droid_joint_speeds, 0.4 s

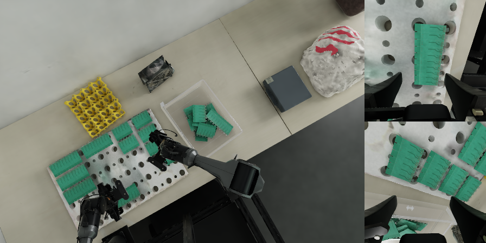R joints 40 97 -63 -6 49 -73, 278 -91 114, 19 4 -98, 88 43 19, 98. L joints -22 83 -37 -3 53 66, 173 213 85, -8 0 -100, -99 -6 8, 78. Camera 194 -121 1111, 13 -8 -99, -48 -88 0

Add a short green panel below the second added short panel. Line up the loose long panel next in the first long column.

[-0.54, -0.48, 0.72, -0.19, -0.30, -0.83, 0.00, -0.09, 0.00, 0.02, -0.01, -0.02, -0.04, 0.22]
